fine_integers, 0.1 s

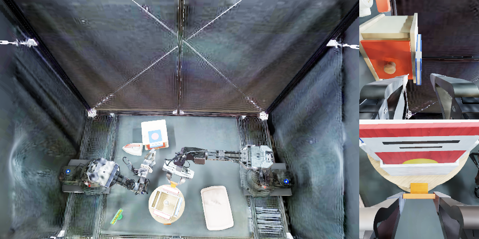R -53 17 187, -46 19 -87, 35 94 3, 37. L 127 141 118, 97 -23 -1, 1 0 100, 35. Camera -224 9 1256, 44 -1 -90, 1 -100 2
-5261,1655,18651,-4558,-25933,-1571,3695,12738,14118,11838,13166,10447,10293,3524

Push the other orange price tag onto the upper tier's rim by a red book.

-5847,1940,18741,-4366,-25850,-1620,0,12736,14113,11839,13173,10450,10287,3642
